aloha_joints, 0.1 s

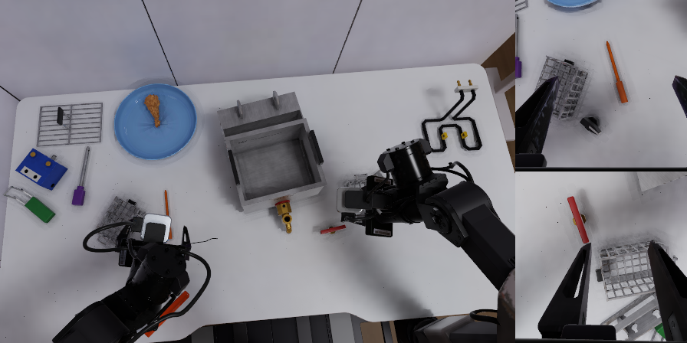R joints 18 96 -77 50 20 -59, 274 -179 124, 16 40 -90, 98 -18 9, 44. L joints -48 80 -52 22 36 -15, 268 196 154, 73 2 -68, -20 -95 -25, 92. Camera 168 20 837, 27 -3 -96, -10 -100 0
[-0.837, 1.388, -0.909, 0.380, 0.633, -0.260, 0.99, 0.319, 1.677, -1.337, 0.879, 0.344, -1.036, 0.47]

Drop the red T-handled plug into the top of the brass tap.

[-0.364, 1.358, -0.988, 0.468, 0.277, 0.124, 1.00, 0.361, 1.755, -1.371, 0.988, 0.347, -1.231, 0.48]
